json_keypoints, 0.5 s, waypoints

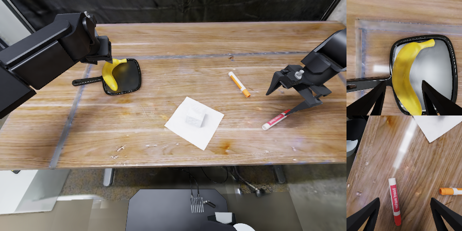R 472 -277 98, -13 31 -94, 92 39 0, 75. L 669 282 77, 36 3 -93, 10 -100 1, 53. Base. Camera 218 27 463, 50 0 -87, 0 -100 0
{"right": {"points": [488.4, -314.6, 211.1, 428.8, -295.8, 98.2, 515.8, -258.4, 98.2]}, "left": {"points": [625.9, 278.7, 189.3, 672.1, 245.6, 77.5, 665.0, 318.1, 76.8]}, "base": [0.0, 0.0, 0.000]}

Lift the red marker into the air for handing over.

{"right": {"points": [501.7, -364.1, 201.6, 440.1, -350.3, 88.7, 525.1, -305.1, 89.0]}, "left": {"points": [626.1, 277.0, 199.9, 672.2, 244.4, 87.7, 664.7, 318.4, 87.8]}}
